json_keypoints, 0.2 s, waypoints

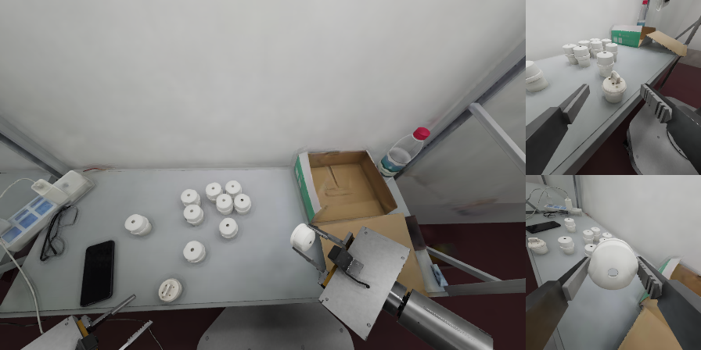R 360 -28 184, 66 64 -40, 74 -64 19, 47. L 250 319 74, 67 -67 -32, -70 -71 1, 60. Camera 260 78 584, 54 -5 -84, -4 -100 4
{"right": {"points": [281.0, -104.8, 232.1, 335.1, -6.8, 177.3, 384.7, -50.0, 190.0]}, "left": {"points": [169.2, 399.6, 112.7, 221.4, 290.8, 74.5, 277.9, 347.7, 74.1]}}

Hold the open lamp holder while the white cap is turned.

{"right": {"points": [282.9, -101.6, 234.2, 343.0, -10.6, 177.2, 383.0, -45.7, 189.5]}, "left": {"points": [174.9, 395.4, 85.4, 227.5, 286.7, 47.7, 283.9, 343.5, 47.4]}}
